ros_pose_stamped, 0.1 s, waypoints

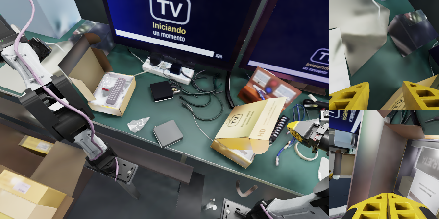R 293 -302 218, 47 80 -38, 11 -48 -87, 0. L 234 632 308, 63 50 -60, 77 -49 40, 35. Camera -123 -3 750, 52 20 -83, 35 -94 0
right_pose: {position: {x: 0.2928, y: -0.3016, z: 0.2180}, orientation: {x: -0.826, y: 0.078, z: -0.234, w: 0.506}}
right_gripper: {position: 0.0000}
left_pose: {position: {x: 0.2336, y: 0.6323, z: 0.3083}, orientation: {x: -0.739, y: -0.505, z: -0.446, w: 0.033}}
left_gripper: {position: 0.0353}

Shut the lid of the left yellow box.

right_pose: {position: {x: 0.2927, y: -0.3014, z: 0.2177}, orientation: {x: -0.826, y: 0.079, z: -0.234, w: 0.506}}
left_pose: {position: {x: 0.2261, y: 0.6450, z: 0.2740}, orientation: {x: -0.757, y: -0.467, z: -0.456, w: -0.041}}
left_gripper: {position: 0.0361}
